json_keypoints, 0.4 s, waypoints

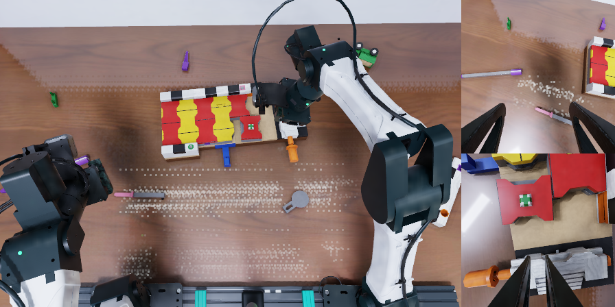R 419 -70 87, 3 32 -95, 100 -2 3, 16. L 243 333 202, 66 23 -71, 32 -95 0, 68. Camera 54 30 794, 35 2 -93, 0 -100 -2
{"right": {"points": [414.5, -108.4, 200.3, 400.7, -69.4, 86.3, 436.5, -70.3, 87.3]}, "left": {"points": [163.5, 305.2, 287.4, 257.3, 291.4, 201.9, 229.0, 374.2, 202.3]}}

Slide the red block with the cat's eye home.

{"right": {"points": [417.8, -89.8, 185.9, 397.7, -49.8, 73.2, 432.1, -46.9, 73.4]}, "left": {"points": [162.9, 308.1, 295.8, 258.4, 295.4, 212.0, 230.0, 378.0, 212.6]}}
